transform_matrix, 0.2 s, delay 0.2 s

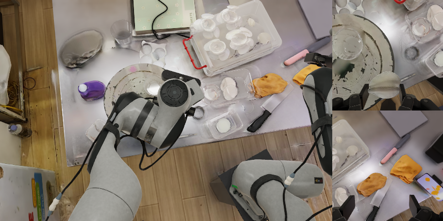R 234 -624 351, 24 -24 -94, -71 -71 0, 89. L 357 -148 232, 10 -8 -99, -71 -71 -2, 56. Camera 143 -4 1302, 20 -11 -97, -47 -88 0
right matrix: 0.666 -0.707 0.237 0.234 -0.665 -0.707 -0.242 -0.624 0.339 0.003 -0.941 0.351; gripper: 0.089
left matrix: 0.699 -0.707 0.103 0.357 -0.703 -0.707 -0.080 -0.148 0.129 -0.016 -0.991 0.232; gripper: 0.056

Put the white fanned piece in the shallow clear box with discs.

right gripper: 0.090
left matrix: 0.759 -0.641 0.113 0.366 -0.636 -0.767 -0.084 -0.224 0.141 -0.007 -0.990 0.229; gripper: 0.054
